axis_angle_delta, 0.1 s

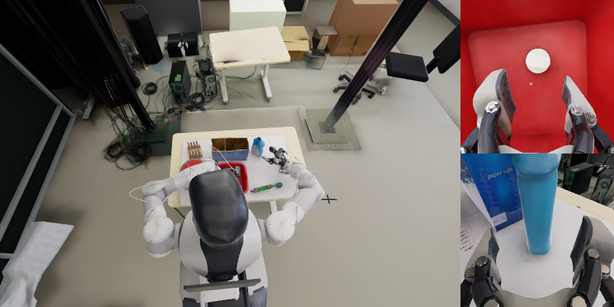R 541 -325 90, 64 76 -1, 76 -64 1, 85. L 359 -75 52, -3 -56 -83, -100 6 0, 55. Camera -118 -34 1294, 48 -3 -87, -7 -100 0

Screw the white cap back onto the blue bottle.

right position: 0.6 0.4 -0.1; rotation: -0.10 0.70 -0.70 0.7; gripper: 8.6
left position: 0.0 -0.4 -0.4; rotation: -0.56 -0.70 0.44 0.1; gripper: 5.6
